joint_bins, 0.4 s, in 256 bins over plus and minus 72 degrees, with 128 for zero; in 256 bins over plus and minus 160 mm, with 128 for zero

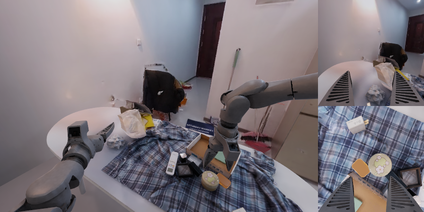R joints 43 -60 -132 -111 -14 33 60, 278 -242 74, -1 0 -100, 12 99 0, 98. L joints 106 -3 -6 -159 -2 44 3, 360 300 255, 97 15 -17, 15 -99 0, 119. Base. Camera -123 25 605, 89 0 -46, -1 -100 -1

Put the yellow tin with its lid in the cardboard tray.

129 129 128 113 121 129 127 210 128 128 128 128 128 128 128 252 128 128 128
